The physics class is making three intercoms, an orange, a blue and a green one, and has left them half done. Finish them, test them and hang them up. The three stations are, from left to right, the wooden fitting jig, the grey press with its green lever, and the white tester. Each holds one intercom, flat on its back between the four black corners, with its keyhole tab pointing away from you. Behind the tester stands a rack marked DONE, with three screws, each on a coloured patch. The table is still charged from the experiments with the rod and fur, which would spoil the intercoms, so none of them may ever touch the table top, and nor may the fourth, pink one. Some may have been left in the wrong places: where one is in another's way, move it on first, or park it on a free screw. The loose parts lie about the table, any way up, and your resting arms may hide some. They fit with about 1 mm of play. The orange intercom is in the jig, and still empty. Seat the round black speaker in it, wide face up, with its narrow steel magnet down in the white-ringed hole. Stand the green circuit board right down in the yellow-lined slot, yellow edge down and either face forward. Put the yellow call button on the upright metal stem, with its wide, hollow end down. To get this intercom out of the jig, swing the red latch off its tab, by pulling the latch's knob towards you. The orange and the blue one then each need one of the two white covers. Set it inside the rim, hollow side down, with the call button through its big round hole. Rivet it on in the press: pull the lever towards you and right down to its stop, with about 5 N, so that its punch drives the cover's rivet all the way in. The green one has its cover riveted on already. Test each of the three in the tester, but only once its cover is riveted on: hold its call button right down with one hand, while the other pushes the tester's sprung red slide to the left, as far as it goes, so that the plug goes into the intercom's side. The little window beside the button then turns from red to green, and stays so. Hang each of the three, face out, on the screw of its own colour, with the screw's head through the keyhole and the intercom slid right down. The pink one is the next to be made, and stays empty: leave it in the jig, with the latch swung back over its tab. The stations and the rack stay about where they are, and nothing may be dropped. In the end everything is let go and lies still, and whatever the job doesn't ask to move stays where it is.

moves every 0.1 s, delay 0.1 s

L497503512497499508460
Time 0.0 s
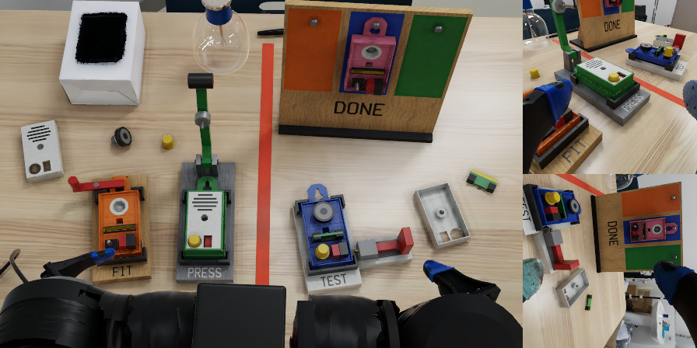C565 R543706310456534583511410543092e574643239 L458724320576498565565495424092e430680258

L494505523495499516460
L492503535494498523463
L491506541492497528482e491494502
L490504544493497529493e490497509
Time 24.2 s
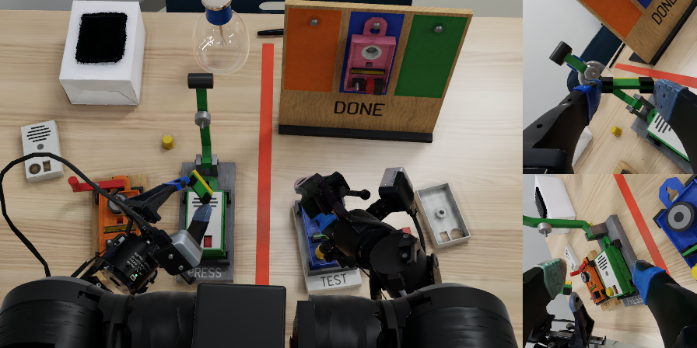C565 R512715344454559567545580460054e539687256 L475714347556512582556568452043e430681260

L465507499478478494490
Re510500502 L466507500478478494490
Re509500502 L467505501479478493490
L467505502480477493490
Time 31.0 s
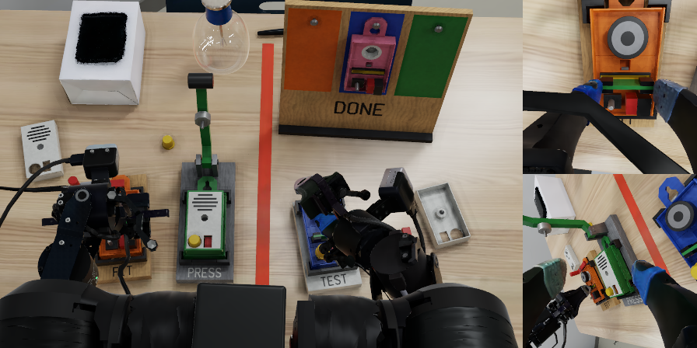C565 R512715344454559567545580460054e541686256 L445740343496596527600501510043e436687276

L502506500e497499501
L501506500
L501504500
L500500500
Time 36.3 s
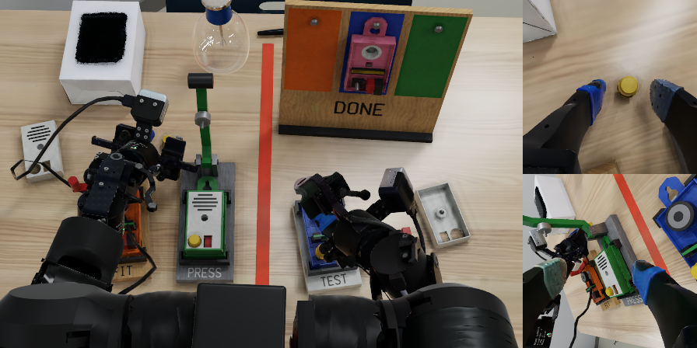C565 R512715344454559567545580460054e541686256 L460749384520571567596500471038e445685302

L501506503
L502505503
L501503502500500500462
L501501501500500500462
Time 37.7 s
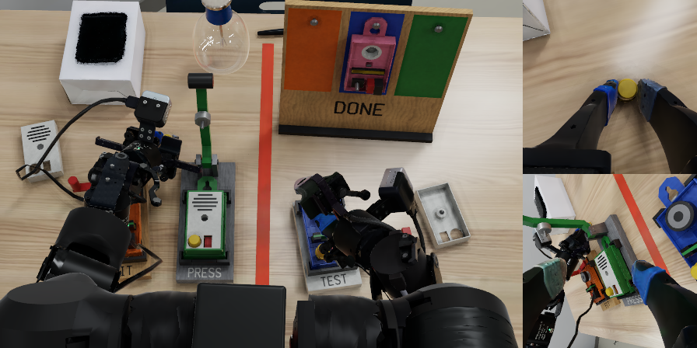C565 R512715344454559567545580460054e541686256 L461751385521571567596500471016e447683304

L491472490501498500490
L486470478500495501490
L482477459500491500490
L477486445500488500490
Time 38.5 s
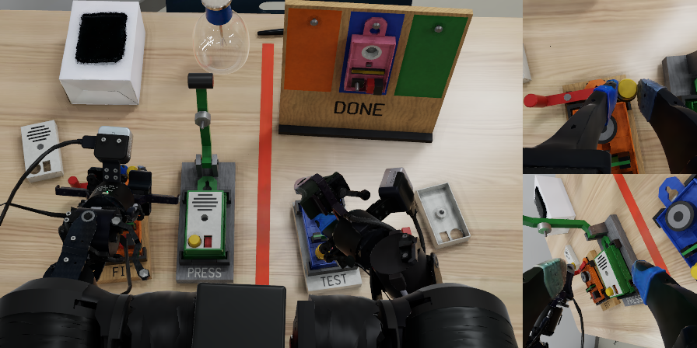C565 R512715344454559567545580460054e541686256 L450732360505569572600499494016e436686270

L481494444498488500490
L485498451498490500490
L491509469498494500490
L497518484499497500490
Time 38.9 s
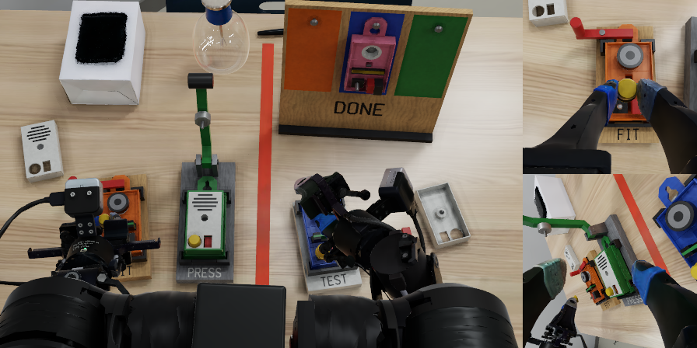C565 R512715344454559567545580460054e541686256 L443730341493569572600500510016e435680252

L499515494
L501509498
L501503500
hold
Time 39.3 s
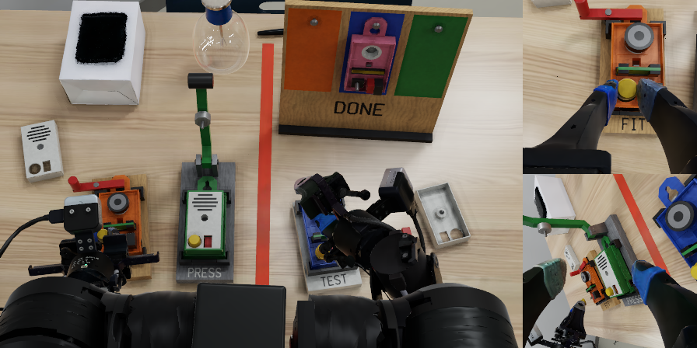C565 R512715344454559567545580460054e541686256 L442734338492570571599500512016e437680250

hold
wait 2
L501503501
L501505502
L501505501
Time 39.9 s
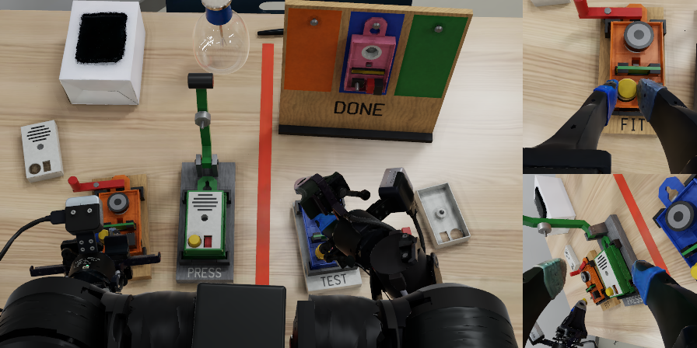C565 R512715344454559567545580460054e541686256 L442735338492570571599500512016e437680251

L501505501
L501505500
L500505501
L500505501
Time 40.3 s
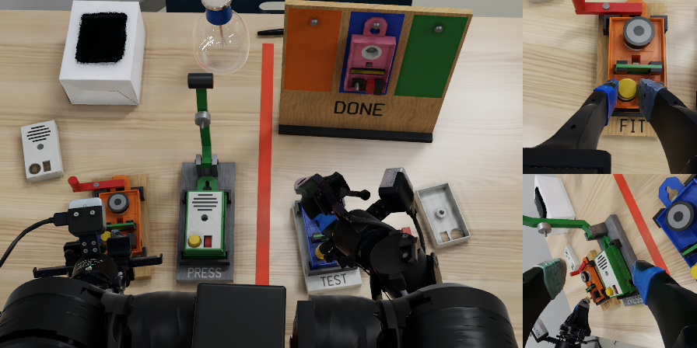C565 R512715344454559567545580460054e541686256 L442737338492570571599500512016e438681251

L500505501
L500506500
L500506500
L500503500
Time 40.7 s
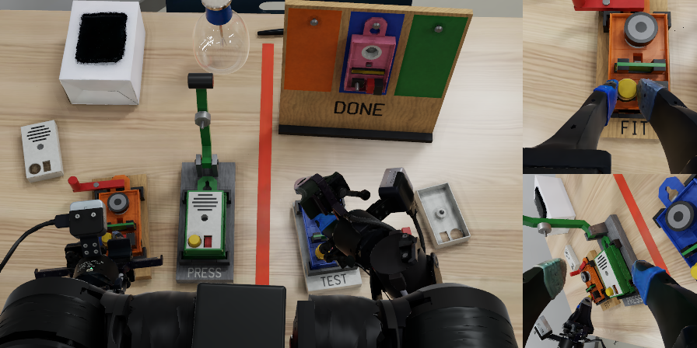C565 R512715344454559567545580460054e541686256 L442739339492570571599500512016e438681252

hold
hold
hold
L500500501499500500514
L500500500499500500508
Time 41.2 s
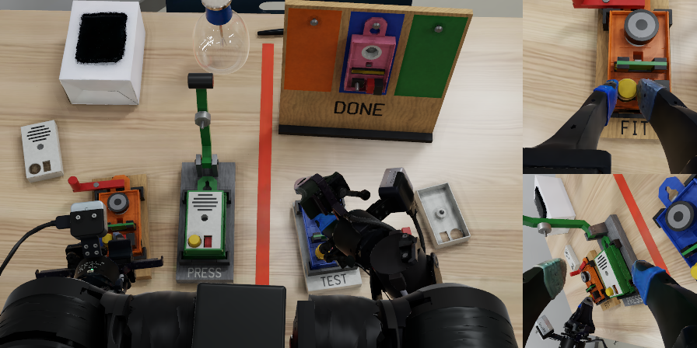C565 R512715344454559567545580460054e541686256 L442740339492570571599500512016e438681252

L500500500500500500505
hold
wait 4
L499492498
L498485495
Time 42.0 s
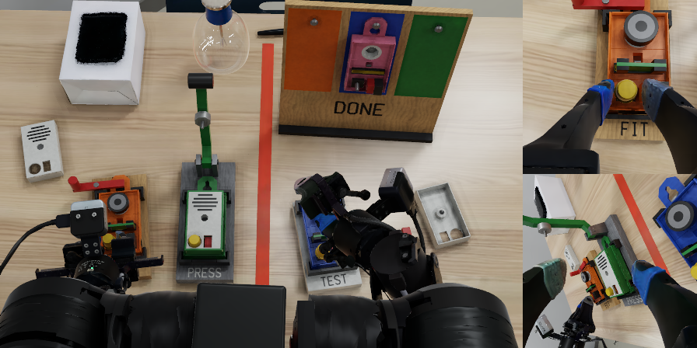C565 R512715344454559567545580460054e541686256 L443739339492570571599499512024e438681252

L497488496
L496497497
L498500498
L498500499
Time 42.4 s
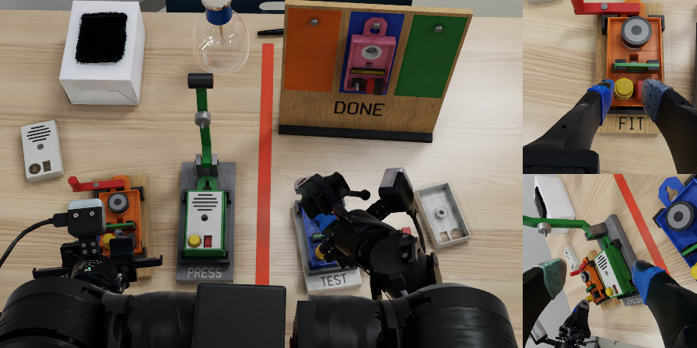C565 R512715344454559567545580460054e541686256 L443736338493570571599499511024e437680250

L498500499
L498500499
L498500499
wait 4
L499489499499502501506
L498478497498505501506
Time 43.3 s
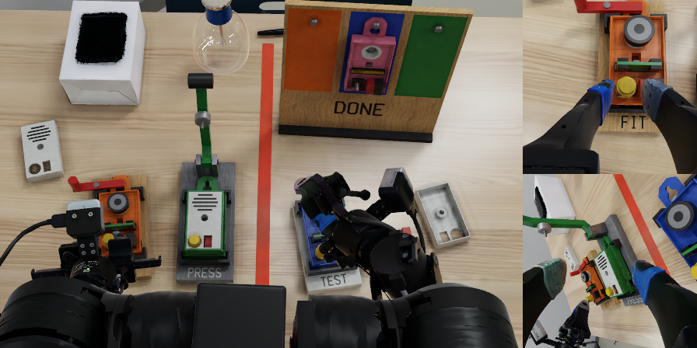C565 R512715344454559567545580460054e541686256 L442736337492570571599500511025e436680251

L490484512494515502500
L482498525489524504500
L472500537489527506500
L471498541490527506500
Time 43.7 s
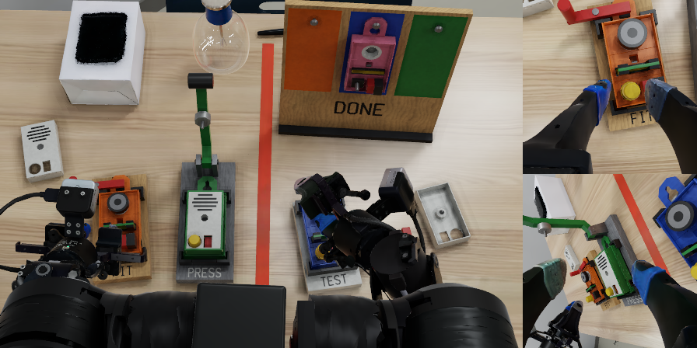C565 R512715344454559567545580460054e541686256 L440733340509579560599500486029e427677258

L470497542490527506500
L471497542490526506500
L473494540493521505500
L479493536495517503500
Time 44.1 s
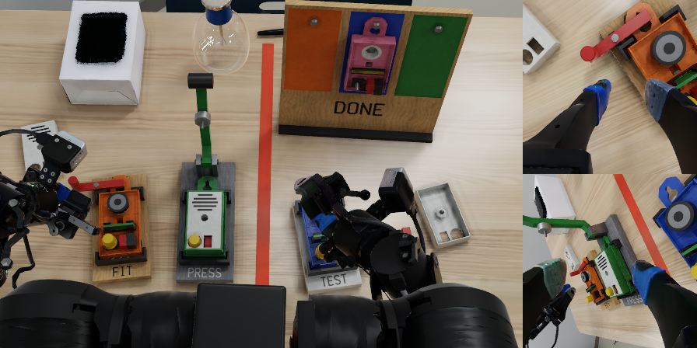C565 R512715344454559567545580460054e541686256 L432736350523589540587499451029e418675277

L488494524498509502500
L496494514e497493513
L504498504e497495503
hold
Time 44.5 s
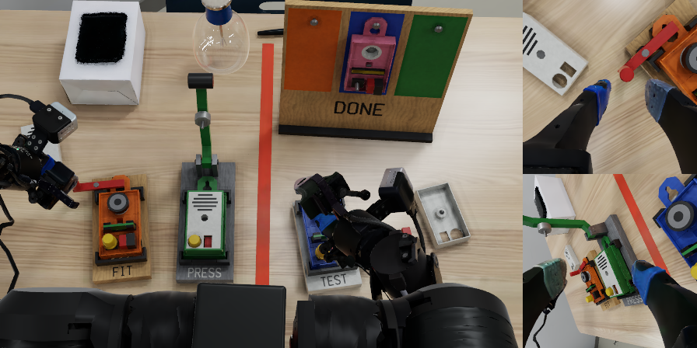C565 R512715344454559567545580460054e541686256 L427735359526591532579499439029e418673290

L499499502
L500498502
L501499502
hold
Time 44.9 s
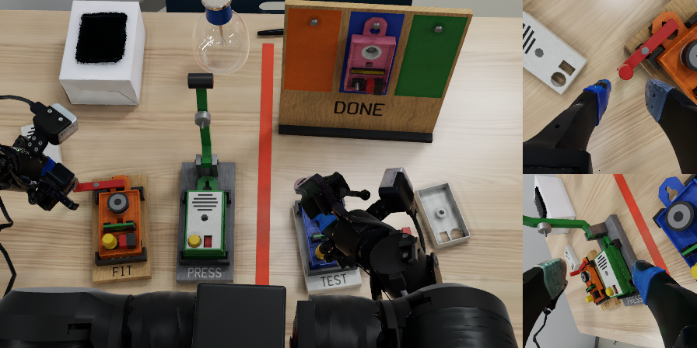C565 R512715344454559567545580460054e541686256 L426735359525591532579499439029e418672291

hold
hold
hold
L502508501
L503516503
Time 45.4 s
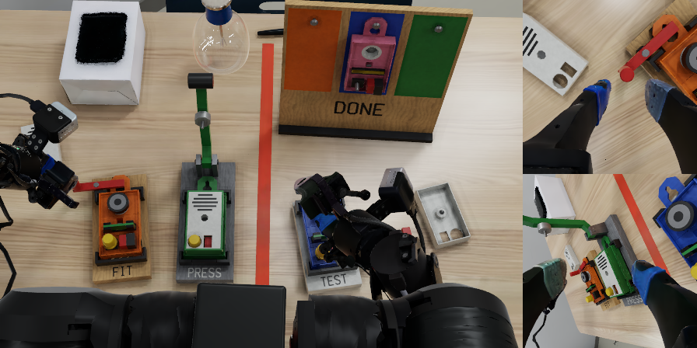C565 R512715344454559567545580460054e541686256 L426734360525591533579500439029e418672291

L505521503500502499500
L507521503e504499512
L505512502500501500478e500497508
L500503501499500501478
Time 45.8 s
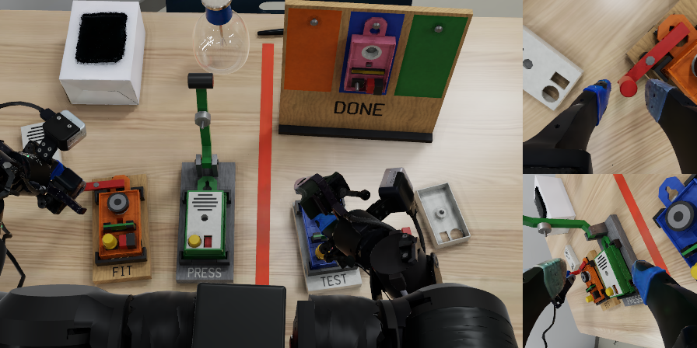C565 R512715344454559567545580460054e541686256 L428742360527591532578499437024e420673294

L498498503501499500488
L500499502501500499494
L500499501500500500494
L500499501500500500494
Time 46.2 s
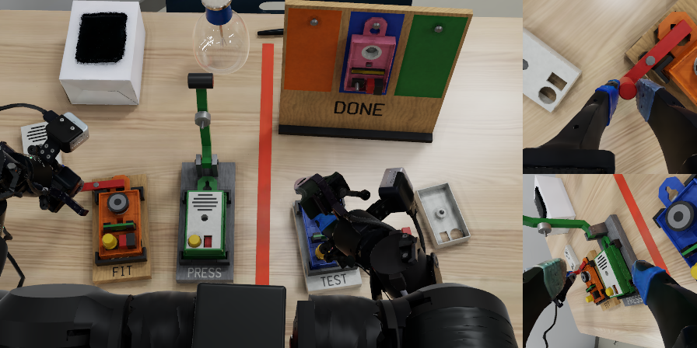C565 R512715344454559567545580460054e541686256 L428743360526591532578500437014e420673295

L499498500500493500490
L498498498500485500490
L499499496501482500490
L501499495501481500490
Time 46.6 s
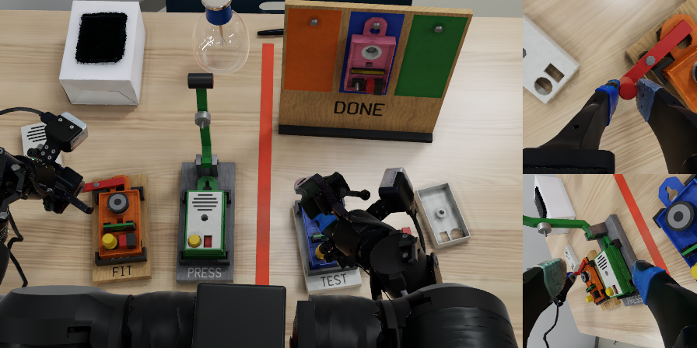C565 R512715344454559567545580460054e541686256 L428743360522592534585499448014e420674292

L501499495501481500490
L502499496501483500490
L502499496501483500490
L503499496501483499490
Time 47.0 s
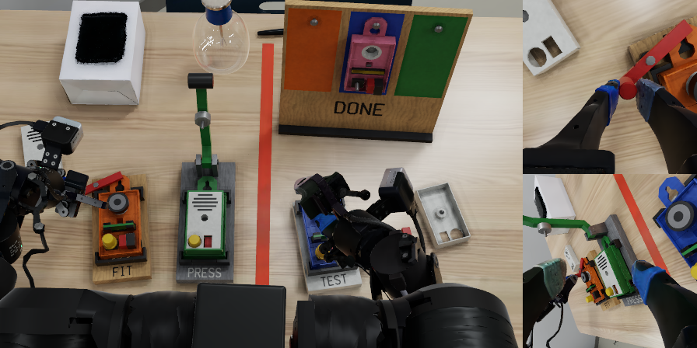C565 R512715344454559567545580460054e541686256 L428743358511591539596500473014e420676287

L503499496501483499490e502503493
L502499497501483500490
L503499497500483500490
L504499497500482500490
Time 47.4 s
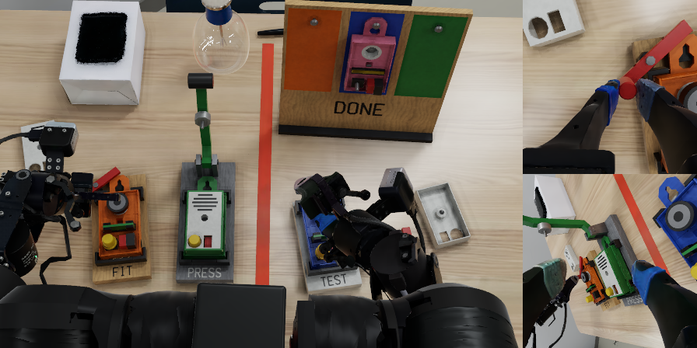C565 R512715344454559567545580460054e541686256 L429743356501591541600500498014e422678284

L504499497501482500490
L504499497501483500490
L505499498501483500490
L505499498501483500490
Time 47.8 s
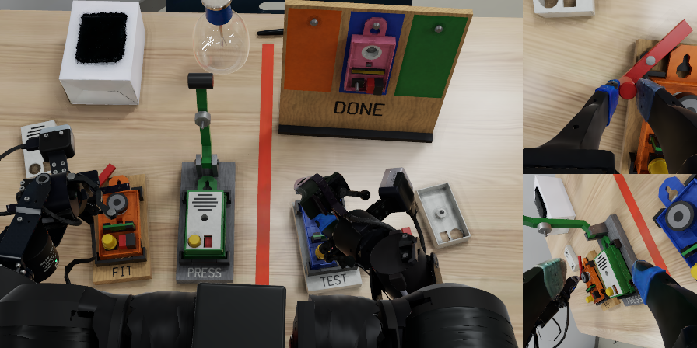C565 R512715344454559567545580460054e541686256 L430743355491591539597500524014e425681283

L505499499500483500490
L506498500500483500490
L506498501501483500490e524514502
L506498502501483500490e528514501
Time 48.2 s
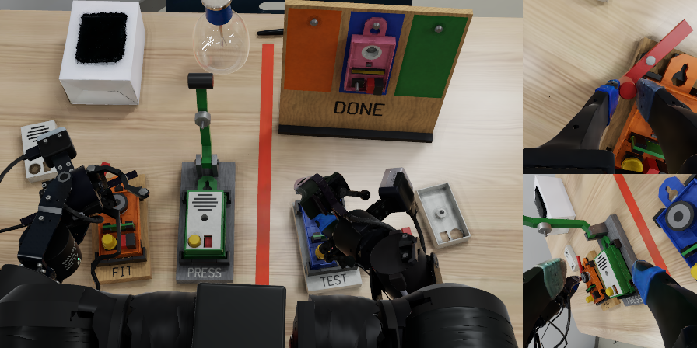C565 R512715344454559567545580460054e541686256 L431743354481592535588500547014e431684284

L506499501502481500490
L506499501501483500490
L505499502502489500490
L504499502502496500490
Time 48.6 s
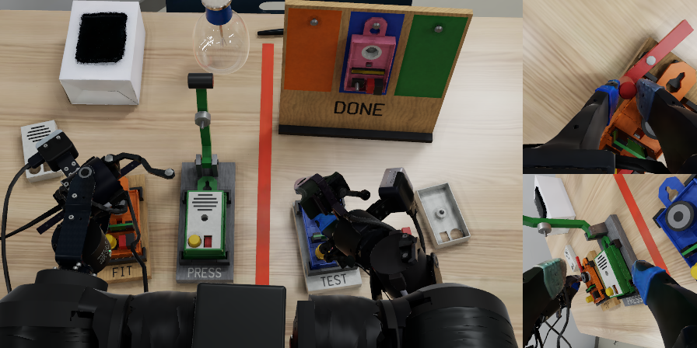C565 R512715344454559567545580460054e541686256 L433743354474592530576501565014e442689284

L502498503
L501498503
L501498502
L501498502
L501498502
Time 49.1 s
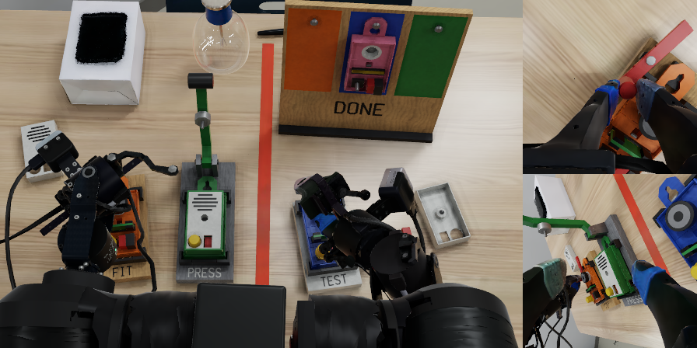C565 R512715344454559567545580460054e541686256 L433743354472591529573500568014e445690284

L501499502
L501499502
R502503501498495494519 L501498502500500500515
R504507502497490488519 L500499502500500500515
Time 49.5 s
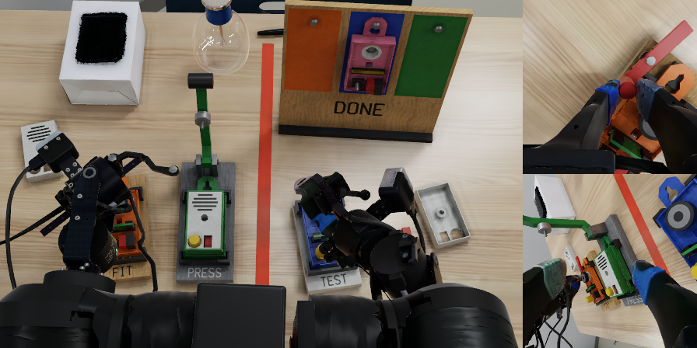C565 R512716344454560566547579460058e542686257 L433742354472591530573500568015e446690284

R506509504497485482510 L501499501500500499511
R506513503495481479500 L499503496e512503499
R507513503495480477500 L500496494e514503497
R508512504496480476500e515499533 L504488492
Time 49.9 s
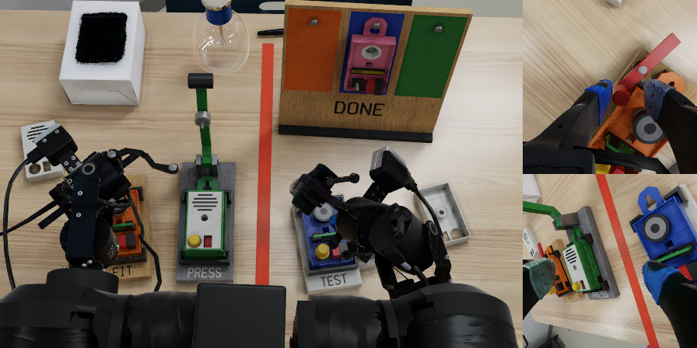C565 R515720345459575552573561469072e551687266 L433740356471590532574500568027e447690285

R507513503495480477500e508499531 L503482494
R505512503495481478500 L500482495
R507512503495480477500 L497490496e514502499
R507512503495480477500 L496497497e519503499
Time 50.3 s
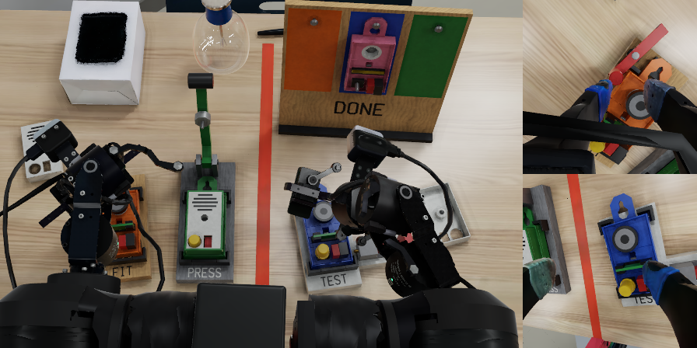C565 R518725346475590536594531488072e556686279 L434734355472591532574499568027e449690284

R507513504496482479500e497497526 L501503496
R506513503496483481500e493498521 L502502497
R499517502497490489500 L498501497
R496520503499495495500 L498501497e510501500
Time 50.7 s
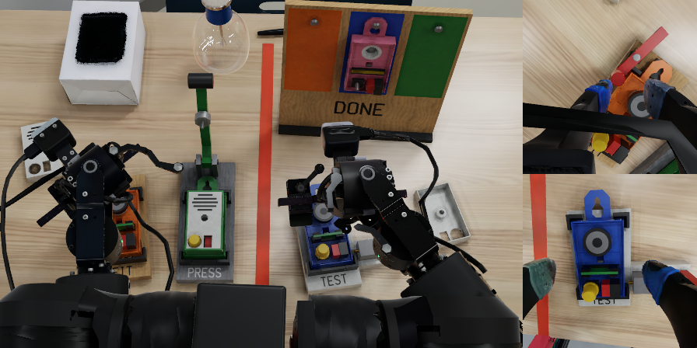C565 R522731347494596527599503510072e556684288 L434734354472591532573499568027e453691284

R497516500499498498500 L499501498e511501501
R498510500 L502501499
R498504501
R498502500
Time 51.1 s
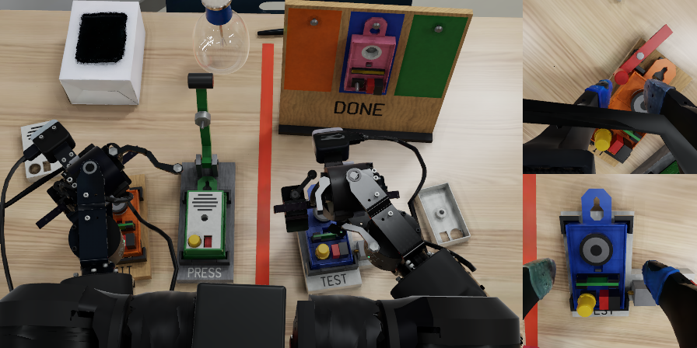C565 R521736347497597526599500513072e554685289 L434734354472591531573499568027e455691284

hold
hold
hold
hold
